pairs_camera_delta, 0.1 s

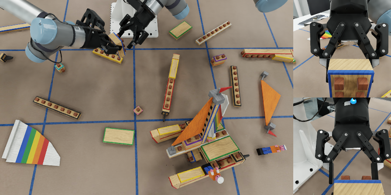R -133 -234 811, 60 -10 79, 60 71 -36, 64. L -104 -246 836, -66 70 28, -60 -71 37, 79. Camera 816, 5 -41 -91

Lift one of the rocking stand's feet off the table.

R: position x=+0 y=+0 z=+0 grip=-41 | L: position x=-24 y=+25 z=+5 rotation rx=-0.1 ry=-0.1 rz=-0.1
